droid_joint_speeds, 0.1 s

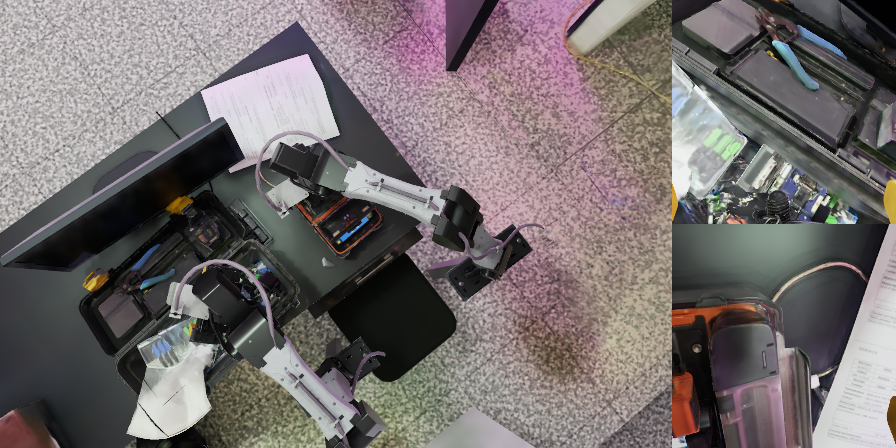R joints 32 122 113 -65 0 -60, 404 26 140, 24 15 -96, 97 2 25, 94. L joints 8 74 78 -60 -21 -27, 305 335 259, 47 43 -77, 67 -74 -1, 93. Camera 168 108 1429, 9 -7 -99, -59 -81 0

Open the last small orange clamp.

[-0.05, 0.01, 0.29, -0.42, -0.12, -0.07, 0.00, 0.00, 0.00, 0.00, 0.00, 0.00, 0.00, 0.00]
